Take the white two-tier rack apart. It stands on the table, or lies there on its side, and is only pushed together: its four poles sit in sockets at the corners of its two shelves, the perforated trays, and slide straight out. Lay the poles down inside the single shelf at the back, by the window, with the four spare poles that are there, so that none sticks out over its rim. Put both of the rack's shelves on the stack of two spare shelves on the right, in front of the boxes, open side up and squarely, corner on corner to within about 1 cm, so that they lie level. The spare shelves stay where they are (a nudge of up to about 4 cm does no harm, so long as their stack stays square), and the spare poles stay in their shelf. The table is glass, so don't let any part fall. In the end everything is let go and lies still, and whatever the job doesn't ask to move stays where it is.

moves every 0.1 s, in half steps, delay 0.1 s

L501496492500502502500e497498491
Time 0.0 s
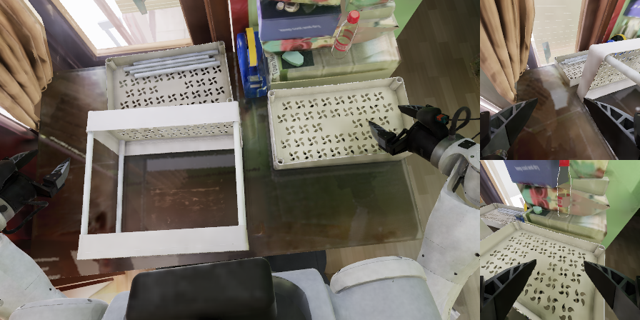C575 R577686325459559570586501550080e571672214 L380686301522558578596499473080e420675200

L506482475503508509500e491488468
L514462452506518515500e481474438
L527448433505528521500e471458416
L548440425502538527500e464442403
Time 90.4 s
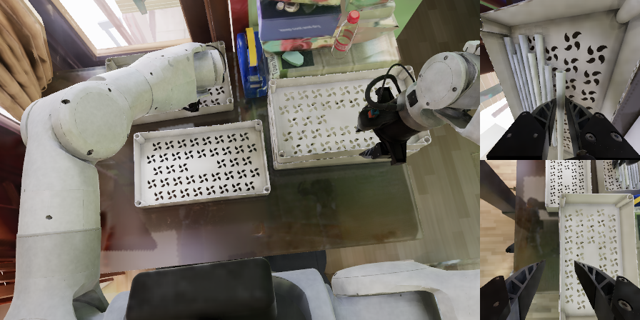C575 R557669304475597498490500600047e589561243 L451715359474592530514535407012e439605288

L500518498
L500512498
L502510500
L502508500500500498514
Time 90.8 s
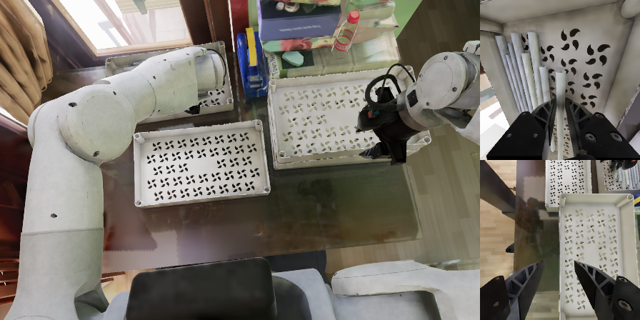C575 R557669304475597498490500600047e589561243 L451719359474592530514534407012e440607289

L500502500500500498513
L500500500500500500510e508496499
Le510496500
hold
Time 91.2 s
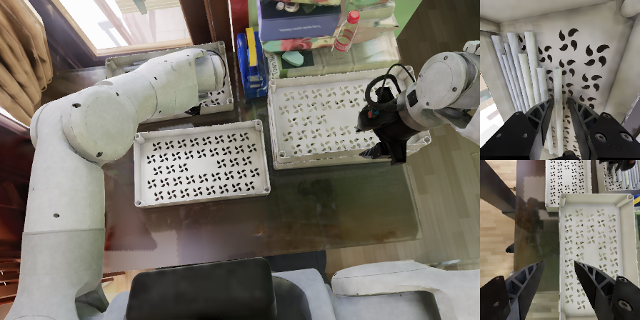C575 R557669304475597498490500600047e589561243 L451719359474592530514534407023e440607289

hold
L502486500
L500476498
L501470496
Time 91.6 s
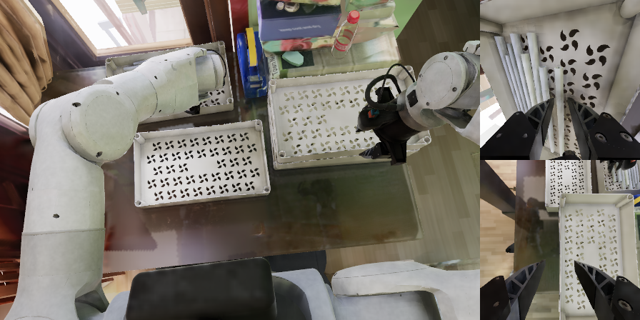C575 R557669304475597498490500600047e589561243 L451716359474592530514535407023e440605288

L503470494
L503482496
L502482498498500500525
L501478494498498500525
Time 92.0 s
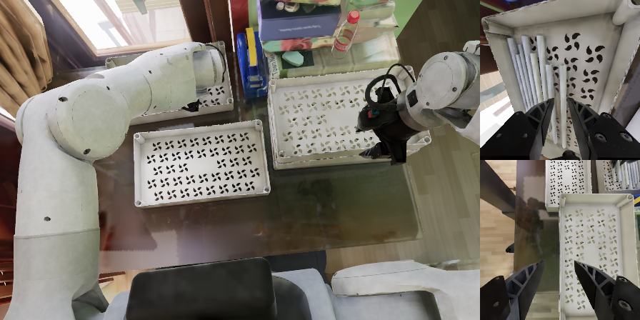C575 R557669304475597498490500600047e589561243 L451711359474592530514534407040e439600288

L501470496500500500513
L503478496e509472495
L502478498e513474496
L496474499
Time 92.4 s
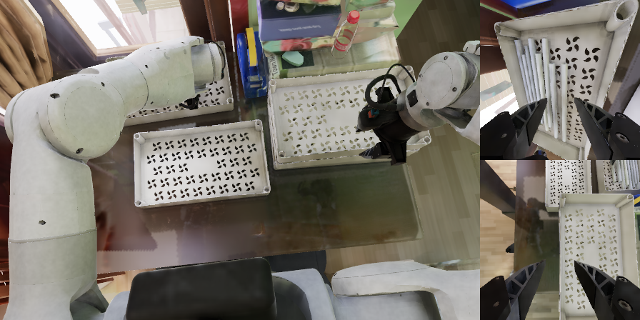C575 R557669304475597498490500600047e589561243 L452706358475592530514534407047e439595287

L496472497
L498472498
L500472498
L500472498
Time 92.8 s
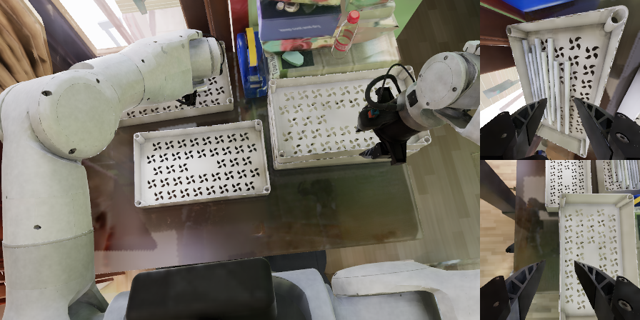C575 R557669304475597498490500600047e589561243 L451701358474592530514534407047e439591286

L500472498
L500472498e511474492
L502484498e513482494
L498496500
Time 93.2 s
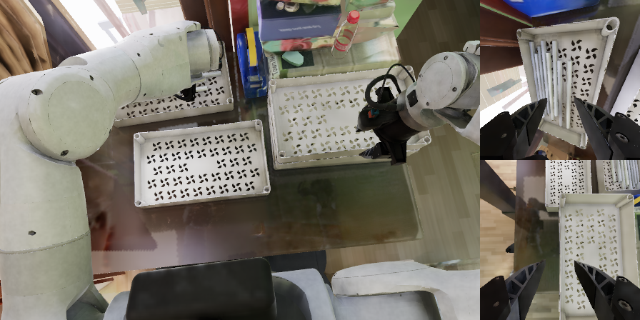C575 R557669304475597498490500600047e589561243 L452696359475592530514534407047e440587285

L499502496
L499502496
L499502496
L498502498
hold
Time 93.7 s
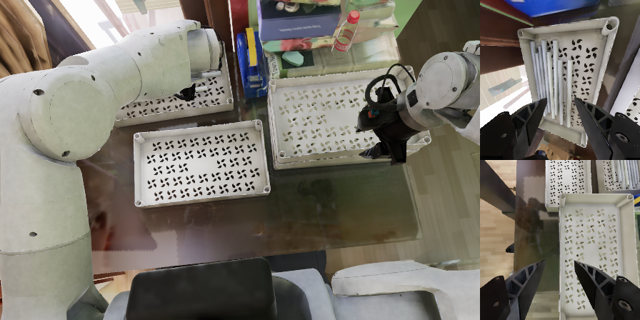C575 R557669304475597498490500600047e589561243 L452696358474592530514534407047e440587285

hold
hold
R479504503502498502500e495496507
R428512507502496510500e479490533
R370524500501494518500e460484563
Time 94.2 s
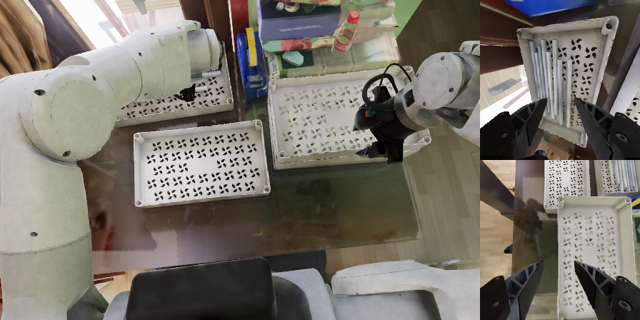C575 R550669306470596500490497599047e587560247 L451696358474592530514534407047e441587285

R337540479497492520500e446488587
R333552456491492521500e440498596
R357552441485494518500e446508587
R411540448486498510500e462510559
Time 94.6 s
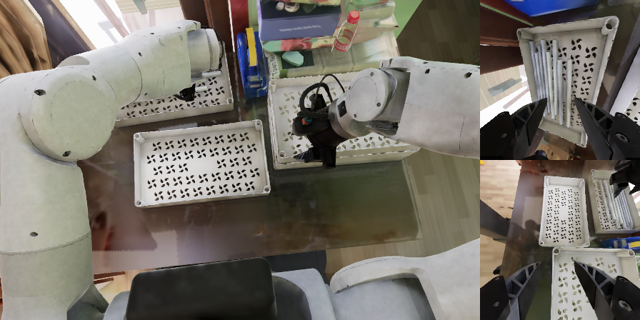C575 R516676301455589497487497599047e578559260 L451696358474592530514534407047e441587285

R466522470493498503500e482506526
R496508489
hold
hold
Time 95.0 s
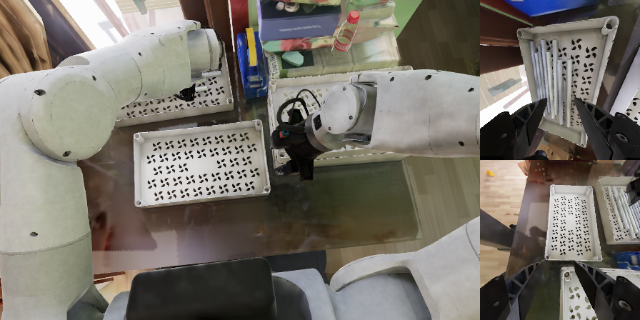C575 R512679297454589494486499599047e574560266 L451696358474592530514534407047e441587285

hold
R494506501e493500509
R475522504502502498500e473506530
R451546502e451514557
R431568487500500498500e429530580
